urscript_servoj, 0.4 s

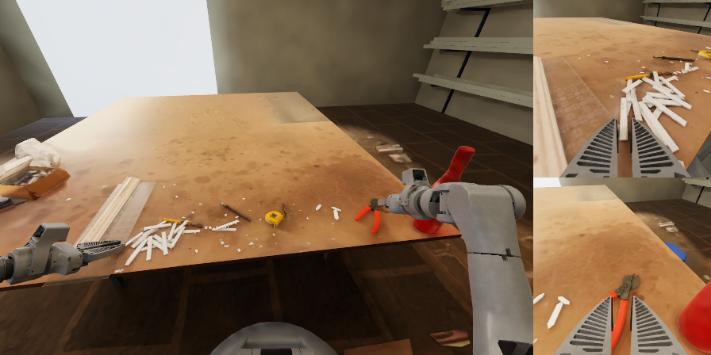R joints -64 -14 17 -120 11 -79 5, 485 -406 95, 76 -10 -64, -13 -99 0, 31. L joints 86 54 -20 -66 -29 6 -60, 358 516 23, 71 -44 -56, -50 -86 4, 21. Base. Camera -113 26 598, 84 0 -55, 0 -100 0
servoj([-1.1145, -0.2456, 0.2895, -2.0995, 0.1907, -1.3822, 0.0851]) # right
rq_move(190) # right
servoj([1.4945, 0.9416, -0.3407, -1.1560, -0.5119, 0.1020, -1.0536]) # left
rq_move(210) # left
set_base([0.000, 0.000, 0.0000])

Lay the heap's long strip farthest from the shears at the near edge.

rq_move(186) # right
servoj([1.4895, 0.9392, -0.3368, -1.1514, -0.5047, 0.0989, -1.0536]) # left
rq_move(211) # left
set_base([0.000, 0.000, 0.0005])
